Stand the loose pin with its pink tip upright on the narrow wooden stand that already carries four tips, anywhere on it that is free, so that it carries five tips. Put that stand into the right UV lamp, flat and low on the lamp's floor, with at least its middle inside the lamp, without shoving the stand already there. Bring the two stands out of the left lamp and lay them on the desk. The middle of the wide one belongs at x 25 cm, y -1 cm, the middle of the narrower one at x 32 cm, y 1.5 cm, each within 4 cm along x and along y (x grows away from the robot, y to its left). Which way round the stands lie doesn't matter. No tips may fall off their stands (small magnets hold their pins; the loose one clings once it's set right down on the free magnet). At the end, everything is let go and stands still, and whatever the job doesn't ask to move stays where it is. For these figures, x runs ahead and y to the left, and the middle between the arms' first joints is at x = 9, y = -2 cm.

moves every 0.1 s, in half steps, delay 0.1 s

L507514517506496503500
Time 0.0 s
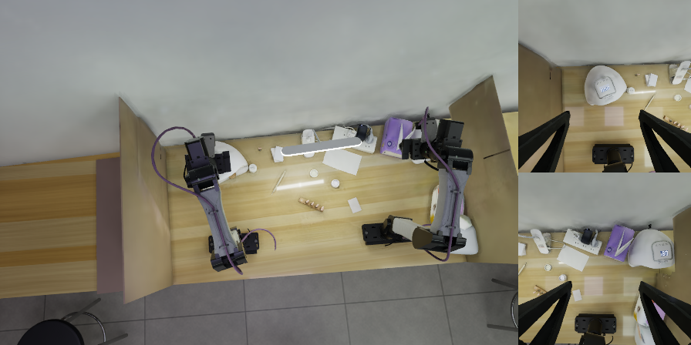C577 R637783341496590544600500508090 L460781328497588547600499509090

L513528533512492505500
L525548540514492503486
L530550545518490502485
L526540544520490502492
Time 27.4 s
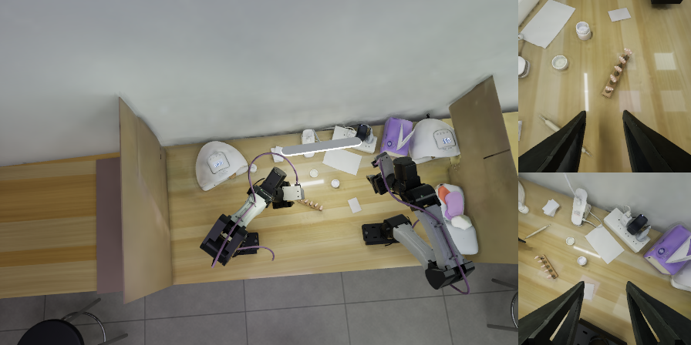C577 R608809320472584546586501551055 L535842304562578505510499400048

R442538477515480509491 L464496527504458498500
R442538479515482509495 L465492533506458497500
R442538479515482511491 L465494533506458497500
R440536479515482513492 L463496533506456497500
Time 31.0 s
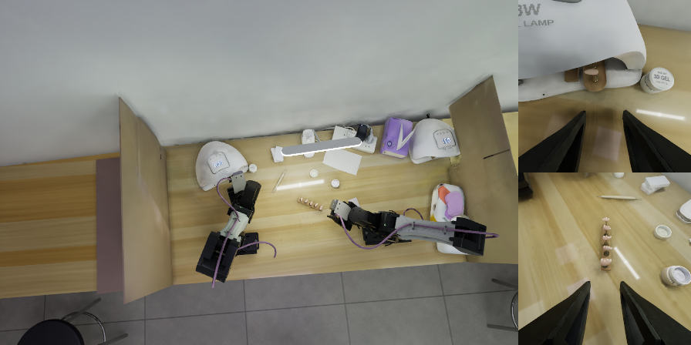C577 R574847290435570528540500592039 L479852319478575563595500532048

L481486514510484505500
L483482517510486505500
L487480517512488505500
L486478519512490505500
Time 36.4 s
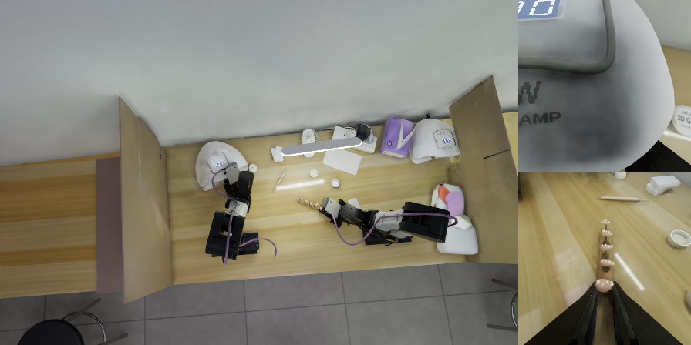C577 R566855294431566530540500592018 L473853329472572564592501539035

R512492499499504492493 L500502476496498500490
R522484500495506484490 L498506452490496501490
R531466511497520488490 L504502426490496503490
R538460523497532490490 L508502410490494505490
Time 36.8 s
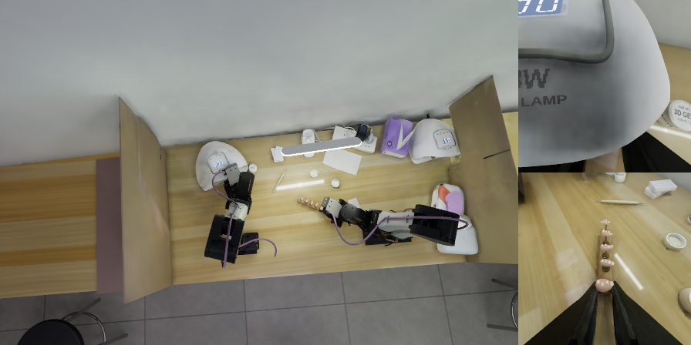C577 R566851294430565530540500592018 L474853327473572563592501538035

R558480531497546488490 L508502404494492505490
R565490536495554488490 L502504404496488506490
R569494536495558490490 L502506406497488506490
R567488540497560492490 L501508412499488506490
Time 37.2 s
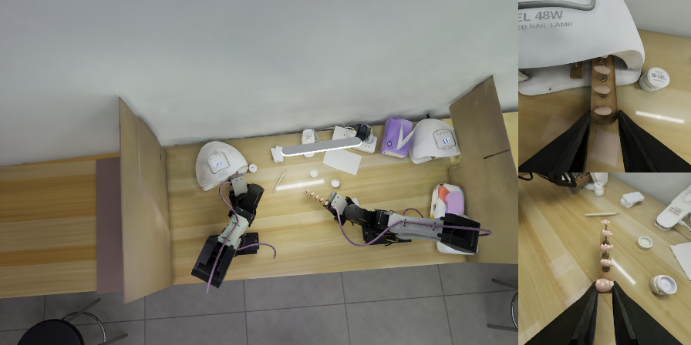C577 R571844298437565542556500583018 L481850316477572565594499534035

R563482541498560496490 L516506425500490504490
R561480541498560496490 L525502440502492504490
R548488530500546498490 L509496463504488504490
R548488530500546498490 L520484480508490503490
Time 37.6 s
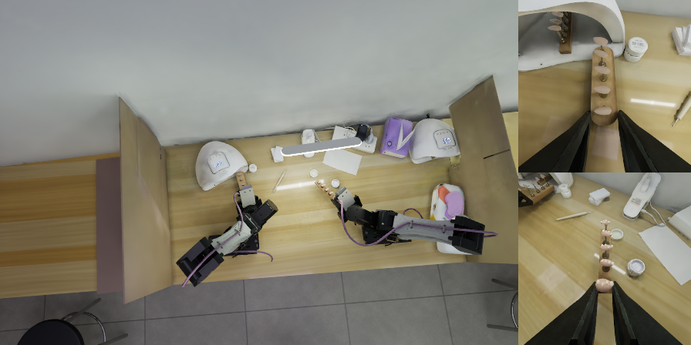C577 R579841303452567557577501564018 L490852304482574565596500526035

R550488530500548500490 L534480483510494501490
R540484527502540500490 L533482487508500503490
R538484527502538502490 L539482489508500503490
R540488527502538500490 L541480489508502505490
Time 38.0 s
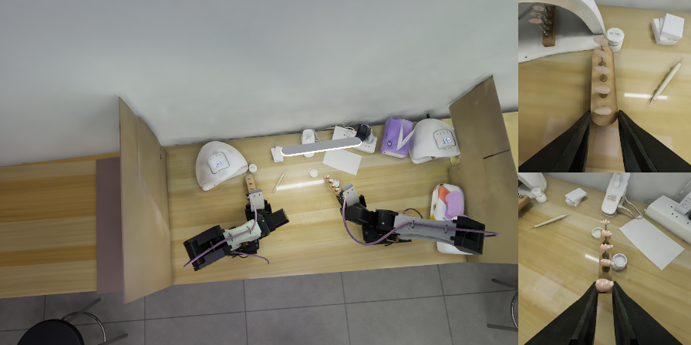C577 R584841305462569562586501552018 L498850302485573566597498524035

R544490528502540500490 L559478485505510506490
R546490528502542500490 L567478486506512504490
R546490528502542500490 L563480487508512505490
R548492528502542498490 L561484487507512509490
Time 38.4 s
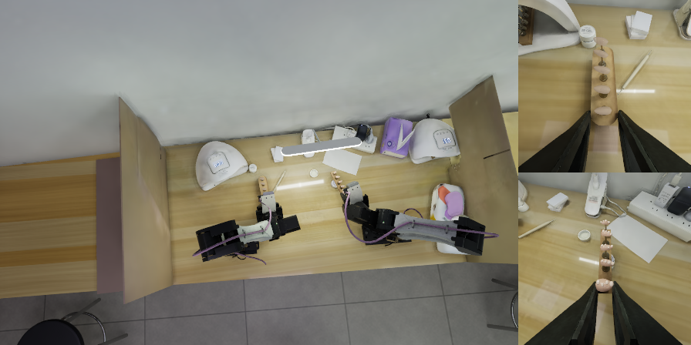C577 R589840308472569567593503536018 L513848299493574567599497514035

R538492523502534498490 L537486493507508509490
R538494521502532498490 L541488495507508509490
R540494521502534498490 L545490494507510509490
R546494524504538498490 L563492489505514508490
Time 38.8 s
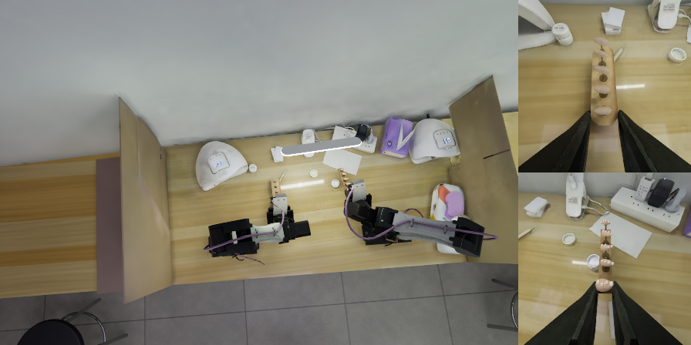C577 R593841310483571568597502522018 L523847296497574567600498507035

R537492519504530498490 L541492495507510507490
R540494519504532498490 L543494494505510506490
R546494522504536498490 L549498492505514508490
R550496524504536496490 L557498489505516508490
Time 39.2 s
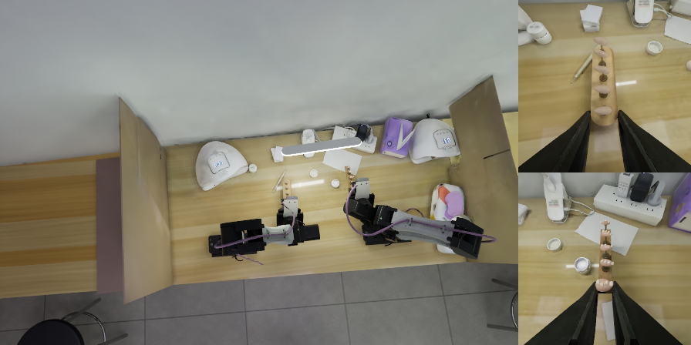C577 R597841312490572569599503511018 L532847295501574568600497501035

R558498525502542496490 L563498487505516506490
R568500526500546496490 L563500487505516506490
R578502527500550496490 L553508490506512504490
R584502525500550496490 L541514493506510504490
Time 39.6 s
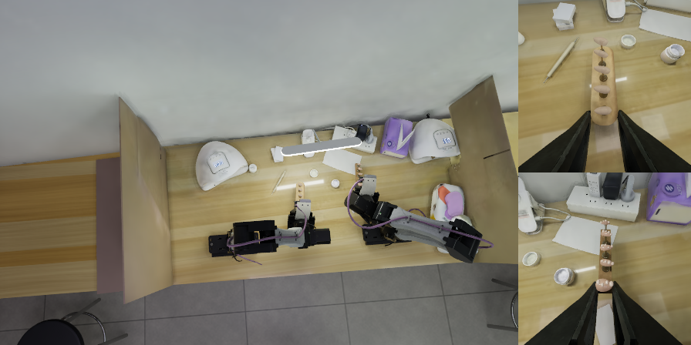C577 R605842316505573568599503490018 L544848292507574567600497493035

R591508518499544494490 L512526499505504506490
R597514510495538492490 L494534501505502508490
R578516501493526491490 L486530503505500506490
R579518495491518491490 L486524503503500506490
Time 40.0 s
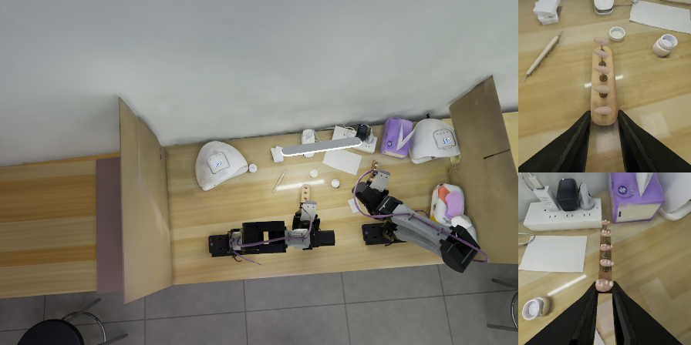C577 R618843320521574564594503465018 L549852291509573567599497490035

R581516497489516491490 L484520505505500508490
R583514497491514493490 L486518505505500508490
R580508501493508493490 L484514505505500508490
R576506502494502496490 L482508504505500508490
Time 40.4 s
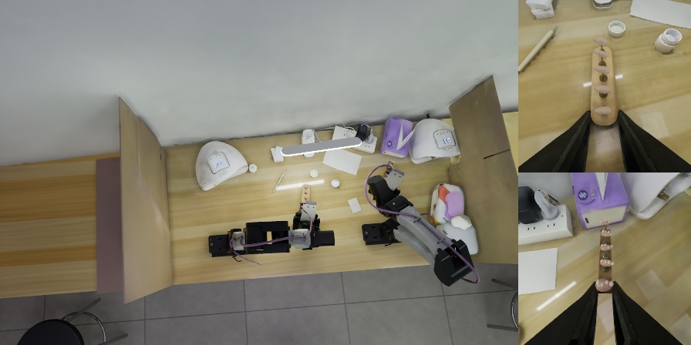C577 R631844320530576558588501452018 L549854291509573567599497490035

R574504506494500497490 L482506504505500508490
R570500508496494496490 L480506504505500510490
R567496512500490496490 L478506504505500510490
R565494514502488496490 L478506504503500510490
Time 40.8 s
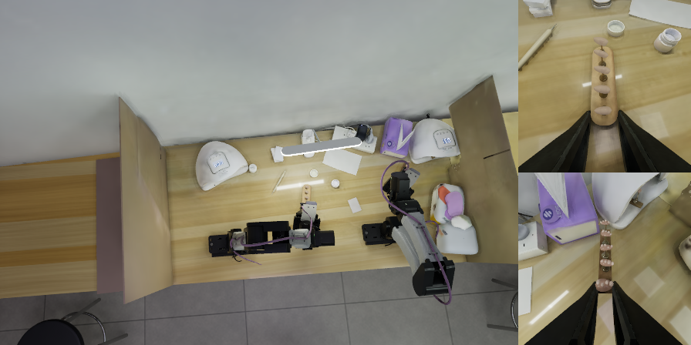C577 R646843321536576555583501444018 L550855292509573568599496490035

R565488518504486494490 L482504502503500508490
R562482521507484493490 L486502501501500506490
R568476526509486491490 L490502501
R550474528511484493490 L494500499
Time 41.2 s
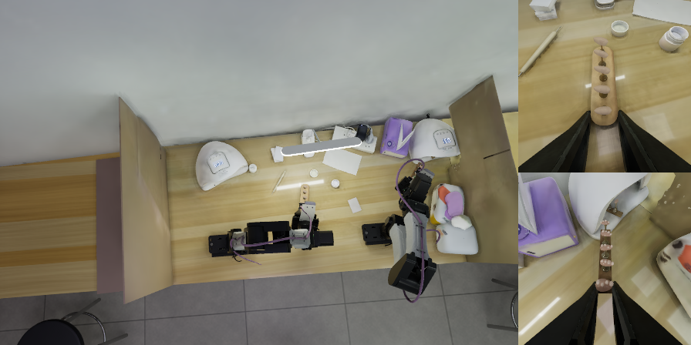C577 R659842320538576553581500441018 L548855292507572569600500490035

R550470530513486491490
R552470530515488489490
R554472525515492489490
R552472523515494489490
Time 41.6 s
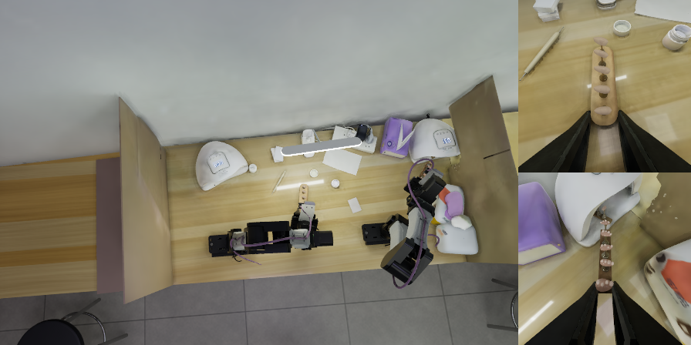C577 R668842320539575554582499442018 L547855292506572569599501490035

R534472525513492491490
R524480520511492493490
R521482516508496495490
R521490508506500497490
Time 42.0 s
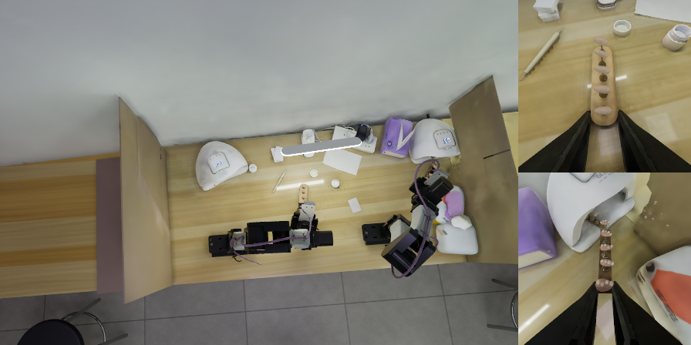C577 R672843320539574555582499443018 L547855292506572569599501490035

R520494506504500498490
R520494506504500498490
R520494506504502498490
R519494508
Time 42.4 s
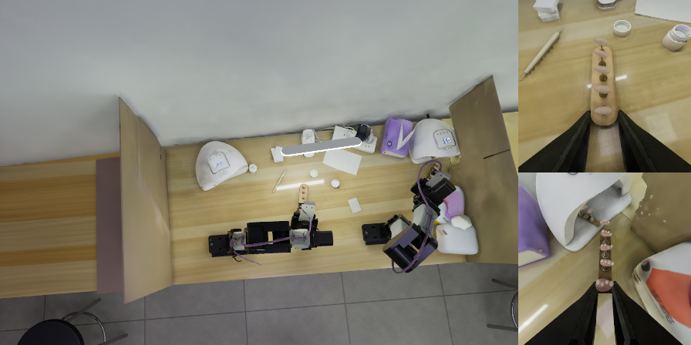C577 R674845318539576553581500441018 L547855292506572569599501490035

R517490509506500497490
R515488511506500497490
R511486511506498497490
R509486513506498497490
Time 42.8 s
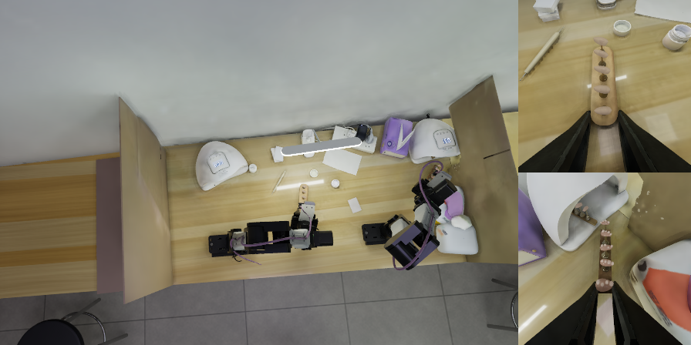C577 R675845318539576552580500441018 L547855292506572569599501490035

R509486513506498497490
R509486513506500497490
R507486511
R505490506
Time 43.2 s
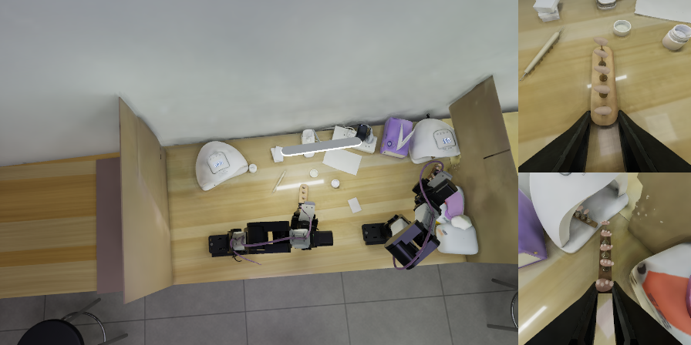C577 R676844319540574554581500441018 L547855292506572569599501490035

R502496504
hold
hold
hold
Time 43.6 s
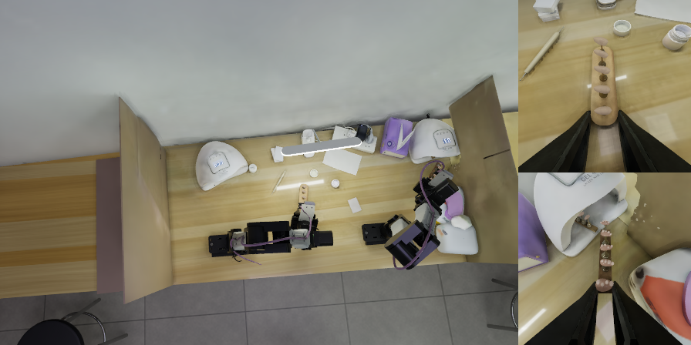C577 R676843320540573555581500441018 L547855292506572569599501490035

hold
L502500500500500500523
L502500500500500500523
L502500500500500500515
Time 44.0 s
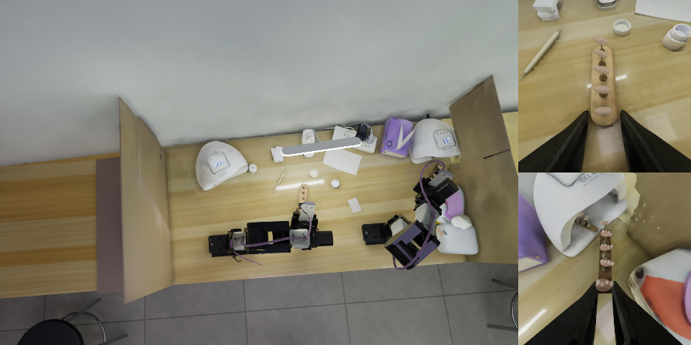C577 R677843320540573555581500441018 L547855292506572569599501490048

hold
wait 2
R511498515500498498490 L503486492
R523498532502496496490 L504474482500498498500
R528498545502494498490 L498466476
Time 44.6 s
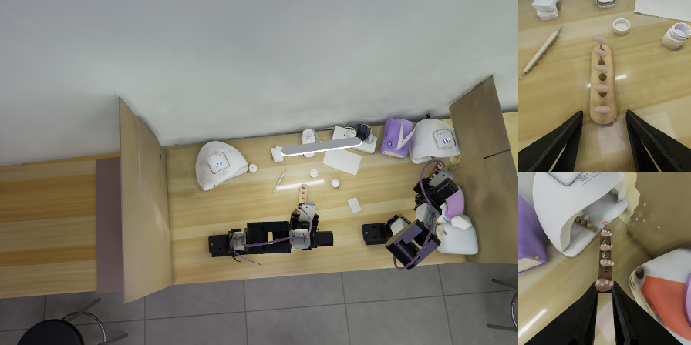C577 R677845320539575554580501441018 L548855291507573568599501489056

R530494551502492496490 L490464477502496500500
R528488553504490494490 L482456478502494504500
R524492550502490496490 L478448478501494506500
R522498546502488496490 L457442482502492504500
